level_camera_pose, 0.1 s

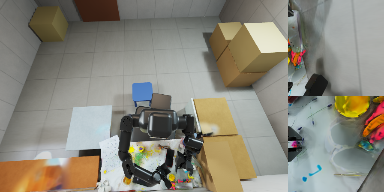R 146 1470 -84, 1 100 -2, -82 -1 -58, 11. L 320 1285 -99, -15 57 -81, -98 0 19, 105. Camera 1494, 0 90 44, 100 0 0
R537868229501600498418499442011 L580821225485557419402500519105

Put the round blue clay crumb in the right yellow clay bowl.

R535865229500600498423499436011
